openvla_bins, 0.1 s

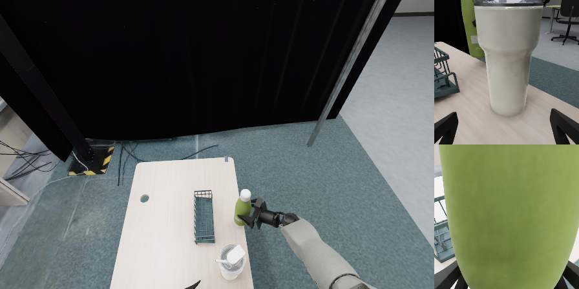R 119 294 967, -84 -12 53, 47 -65 59, 71. L -38 551 795, 67 -48 57, 74 50 -44, 88. Base. Camera 1069, 0 -66 -75

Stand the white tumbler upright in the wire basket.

128 128 128 128 128 128 83 130 128 129 128 128 128 254 128 128 128
